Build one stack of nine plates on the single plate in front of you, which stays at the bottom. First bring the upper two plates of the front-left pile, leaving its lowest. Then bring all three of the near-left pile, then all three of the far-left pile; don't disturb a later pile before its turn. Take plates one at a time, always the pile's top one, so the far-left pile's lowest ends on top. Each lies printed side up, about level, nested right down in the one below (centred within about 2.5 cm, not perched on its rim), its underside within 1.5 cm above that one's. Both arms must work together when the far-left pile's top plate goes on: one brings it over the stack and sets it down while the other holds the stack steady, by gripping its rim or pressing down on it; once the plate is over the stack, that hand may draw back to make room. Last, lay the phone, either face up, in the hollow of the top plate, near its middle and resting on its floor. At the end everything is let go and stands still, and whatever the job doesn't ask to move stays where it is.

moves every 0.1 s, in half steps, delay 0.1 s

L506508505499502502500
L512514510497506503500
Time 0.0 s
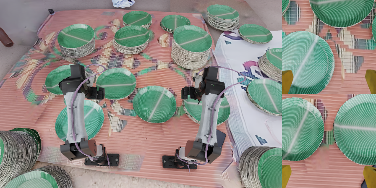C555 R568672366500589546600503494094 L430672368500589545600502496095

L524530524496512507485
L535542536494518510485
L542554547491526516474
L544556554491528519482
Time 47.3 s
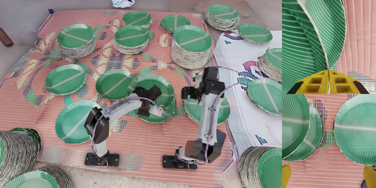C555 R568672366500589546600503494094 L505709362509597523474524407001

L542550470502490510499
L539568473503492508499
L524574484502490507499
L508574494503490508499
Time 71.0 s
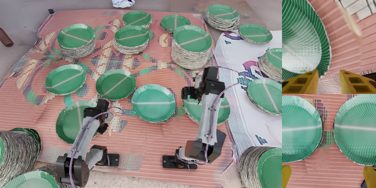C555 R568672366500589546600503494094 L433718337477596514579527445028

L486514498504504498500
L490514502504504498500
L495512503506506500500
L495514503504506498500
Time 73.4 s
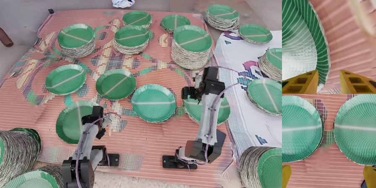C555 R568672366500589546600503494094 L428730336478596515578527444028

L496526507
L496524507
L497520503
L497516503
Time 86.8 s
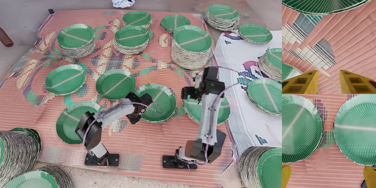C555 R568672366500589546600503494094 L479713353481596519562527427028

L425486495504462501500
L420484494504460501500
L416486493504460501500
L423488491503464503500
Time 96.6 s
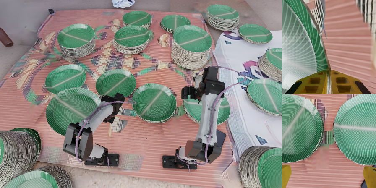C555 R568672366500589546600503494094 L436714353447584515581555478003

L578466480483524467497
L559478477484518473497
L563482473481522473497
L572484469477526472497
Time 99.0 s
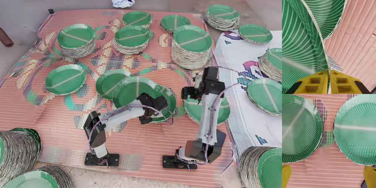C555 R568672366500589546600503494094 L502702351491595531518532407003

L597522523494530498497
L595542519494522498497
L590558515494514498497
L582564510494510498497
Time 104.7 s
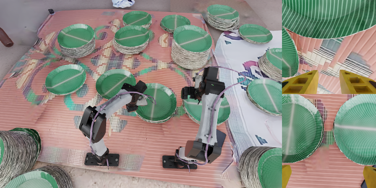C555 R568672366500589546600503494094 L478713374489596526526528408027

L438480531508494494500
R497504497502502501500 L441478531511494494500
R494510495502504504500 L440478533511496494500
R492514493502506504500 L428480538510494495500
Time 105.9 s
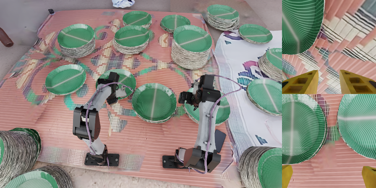C555 R564682361497588547598513482087 L445713387485595526542530414027

R476520497510518519500 L439484545510494498500
R479516500511518520500 L442482545511496499500
R476518503510518522500 L440482548511496499500
R471526496509520523500 L427482553511492499500
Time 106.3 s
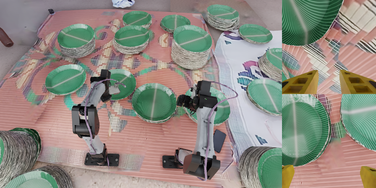C555 R561687359494587549594522473086 L434713392483595526546531417027

R476518497509516521500 L437484546511492499500
R477516499509518521493 L438484544510494501500
R477518499510518522493 L437482546510496501500
R474526496507520525500 L426482552510494501500
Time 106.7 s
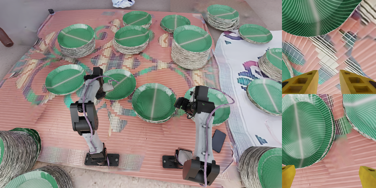C555 R558690358491586551589530466081 L425713396481595527550533420027

R477518499507516519500 L435482541510494501500
R477514502506516521500 L436484540510494501500
R477518502507518522500 L434484543510494501500
R476526497506520527500 L420484550510492501500
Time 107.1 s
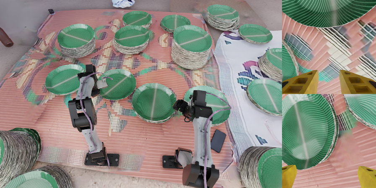C555 R556695356487584553582539458080 L414713402479594527554534423027

R477518499506514521500 L432486539507494501500
R477516502506514521500 L433486537507494501500
R476518503504516522500 L433486537507494501500
R474528499503518527500 L422486544507494501500
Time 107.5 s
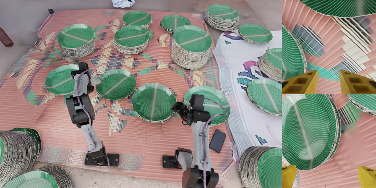C555 R553699354483583554574547451080 L403713408477593528557536427027

R479520500504514522500 L434488530504494501500
R478520504504514522500 L434494527503494500500
R476522506504516522500 L434500527502496501500
R473530506502518525500 L423502537503494503500
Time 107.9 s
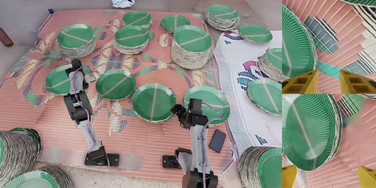C555 R550704353479581555564553445080 L392713413475592529560538430027

R479522506503514521500 L434502525502494501500
R478526510503516524500 L436514522
R475530513503518527500 L442520521
R472536510502518528500 L442522524
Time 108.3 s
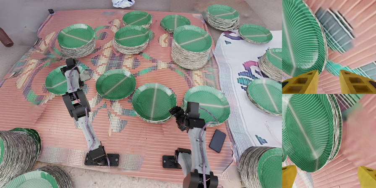C555 R547710353476580555553559439080 L382715418473592528562539432027

R476534516502516525500 L454526516
R479526521504514522500 L471524509
R481522525506512518500 L482516508
R482520524505510515500 L484512512506502500500
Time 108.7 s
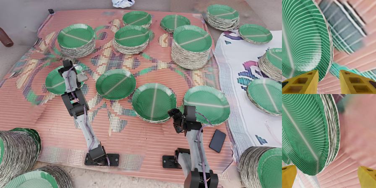C555 R544717353471578556541563434080 L376720420473593526562538431027

R484516521504508511500 L484516512506502500500
R489512519503504508500 L485516508
R490510518505502504500 L486512504
R491512516 L488506505
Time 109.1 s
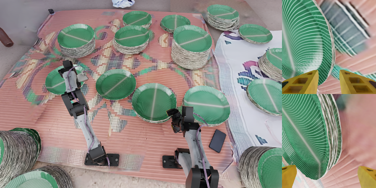C555 R542720355469576557535565432080 L375722421473592527561538431027

R491514513 L489504504
R495514515 L489502504
R497510513 L489502504
R498506509 L490504502
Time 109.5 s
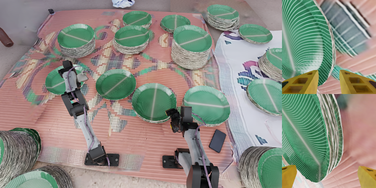C555 R541722356468576557534565432080 L375722421473592528561539431027

R499502507 L495504503
R499504504
R499504504
R499504502
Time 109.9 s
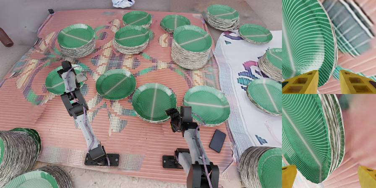C555 R541722357468575558534566433080 L374723421473592528562539431027

R499504502 L502496501
hold
hold
hold
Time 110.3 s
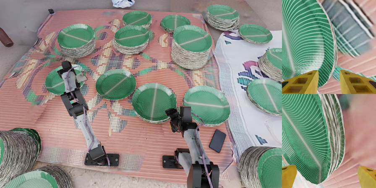C555 R541722357468575558535566433080 L374723421474592528562539431027

hold
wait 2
R496510507
R494518513
R487530524
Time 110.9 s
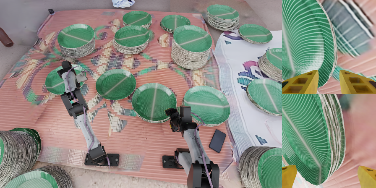C555 R540724358468576557535565433080 L374723421474592528562539431027

R485532532
R486528538 L501512498
R489522540507504501500 L503526497
R491510537509504502500 L498544499
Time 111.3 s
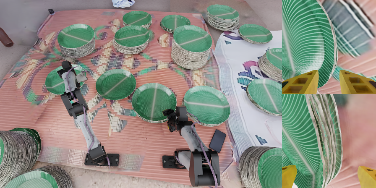C555 R538731360468577554536563431080 L374724421474592528562539431027

R494504532509504502500 L496544502
R497500524507502501500 L491530511
R497504521506502500500 L491528513
R496508517 L491532511
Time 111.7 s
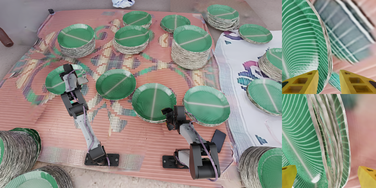C555 R536733364468576557534565432080 L373729422473592529561540432027

R497506513 L495534503
R500506506503502500495 L497532500
R506506500503502500495 L496524499
R505506497503500500495 L497522497
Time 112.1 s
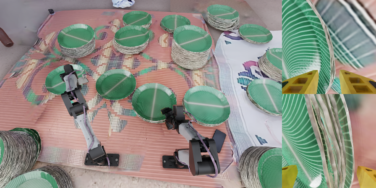C555 R536735365468576557534565433075 L373732423473591530561540432027

R508506494503500500495 L497522497
R508504494503500500495 L497522497
R507500498503500500495 L497522497
R507496501506500500495 L497520497
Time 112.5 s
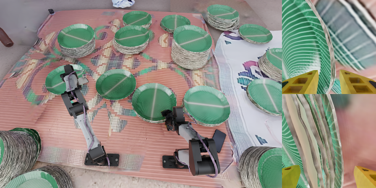C555 R536737363469577556534564431068 L373733423473592530561540432027

R506492502506500500495 L498516496
R506492502506500500495 L497514495
R505492504506498500495 L497514495
R505492504506498500495 L498514496
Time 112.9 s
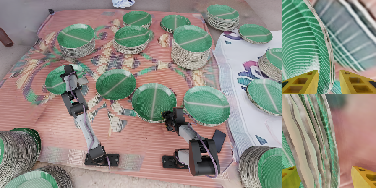C555 R536737363469576557534565432062 L373733424473592530561540432027

R505492504506498500495 L498514496
R505492504503500500495 L497512495
R503492503503498500495 L498510496
R500494503503498500495 L498504496
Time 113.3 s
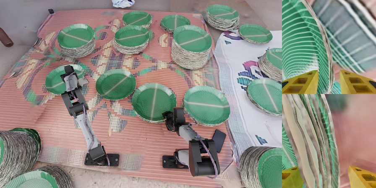C555 R537737363469576558534565432054 L372735423473592529561539432027

R499496502502498501495
R499498502500500500495
R499498502500500500495
R500498500500500500495
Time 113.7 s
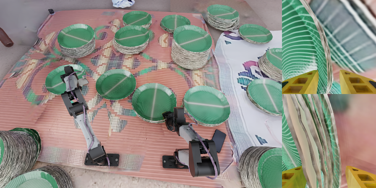C555 R537736363469575558535566433047 L372735423473592529561539432027

R502498501500500500495
R502498501500500500495
R500498500500500500495
R500500500500500500495
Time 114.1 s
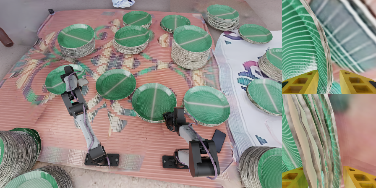C555 R537736363469575558535566433039 L372735423473592529561539431027

R500498500500500500495
R500500500500500500495
R500500500500500500495
R500500500500500500495
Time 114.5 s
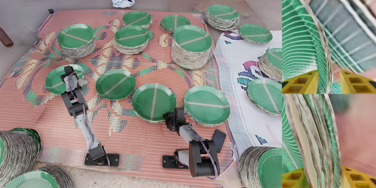C555 R537736363469575558535566433033 L372735423473592529561539431027

R499500502500500500495
R499498502500500500495
R500498503500500500495
R500498503500500500495
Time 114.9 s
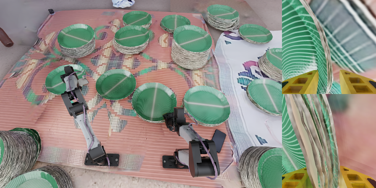C555 R537736363469575558535566433028 L372735423473592529561539431027

R500500503500500500495
R500500500500500500495
R500502500500502500495
R501502498500502500495
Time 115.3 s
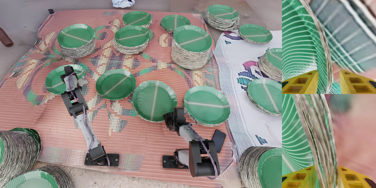C555 R537736364468575558535566434024 L372735423473592529561539431027

R501502498497502500508
R501504498
R500504497
L500498500501502498472
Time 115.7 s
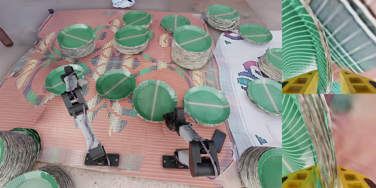C555 R537736364468575558535567434023 L372735423473592529561539431027

L500498500501502498472
L500498500500500500491
R501502498
hold
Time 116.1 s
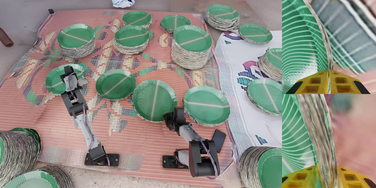C555 R537736364468575558535566434023 L372735423474592529561539432002

R501504498
R500504497
R500504497
R500504497
R503504497
R503504497
R500502497
R500502497
hold
R503502497
R500502497
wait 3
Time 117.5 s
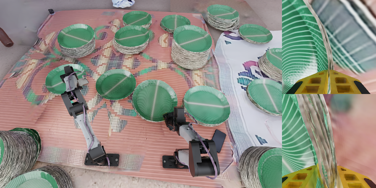C555 R537736364468575558534566433023 L372735423474592529561539431002

L500488500
L500476500502502501498
L500456500
L499440502506500502498
L499418504512500508498
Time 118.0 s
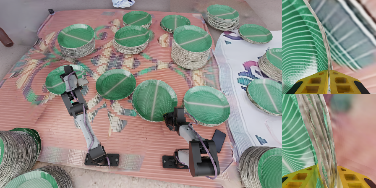C555 R537736364468575558534566433023 L373733422475593527562537430002

L496404507518500513498
L495394509522500517498
L492392509524500518498
L494414510522500517498
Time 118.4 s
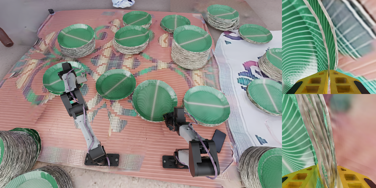C555 R537736364468575558534566433023 L373722421471591531561542433002

L494434516521502516498
L494456516515502513498
L494466519514502512498
L494466519513502509498
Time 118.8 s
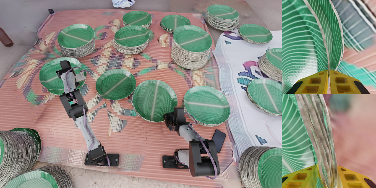C555 R537736364468575558534566433023 L373718420469589533559546434002

L494468519513500509498
L496468517513500509498
L496468517513500509498
L495470515512500508498
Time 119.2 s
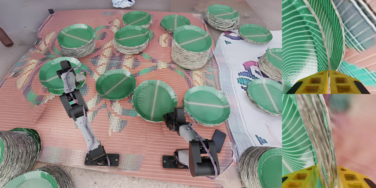C555 R537736364468575558534566433023 L372717421468588535558547434002

L495474512510500506498
L496484507507500504498
L497496503
L500504500
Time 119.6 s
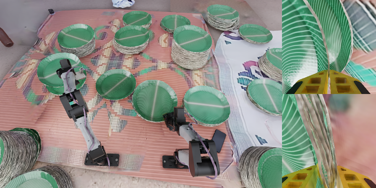C555 R537736364468575558534566433023 L372713423465585540557553437002

L501506498
L501506498
L501506498
L501506498
L501506498
L500506497
L500506500
L498504499
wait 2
L507500498498500499498
L515496495497500497498
L535488488494500495498
L550482482492500493498
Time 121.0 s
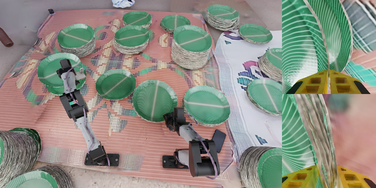C555 R537736363468575558534566433023 L373714423466586539557552436002

L569468475489500491498
L580454469489498488498
L564456468491496489498
L563452467492494491498
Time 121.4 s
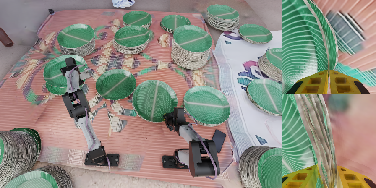C555 R537736363468575558534566433023 L385711420471590534557544431002

L566452464491492489498
L575450462489492488498
L585448463494494489498
L588450460495492493498
